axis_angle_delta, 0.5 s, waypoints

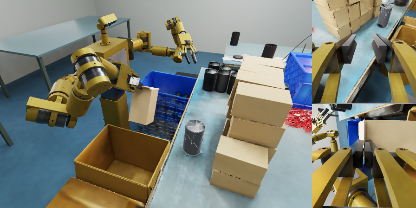R 373 -405 329, 2 79 -62, -2 -62 -79, 2. L 514 112 272, 48 -72 -50, -84 -55 0, 29. Camera 695 -1071 736, -28 78 -56, 94 34 0

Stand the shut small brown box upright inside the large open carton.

right position: -0.2 0.4 -2.2; rotation: -0.51 -0.20 0.84 5.2; gripper: 0.1
left position: 0.0 0.0 0.0; rotation: -0.49 0.58 0.65 0.1; gripper: 2.9
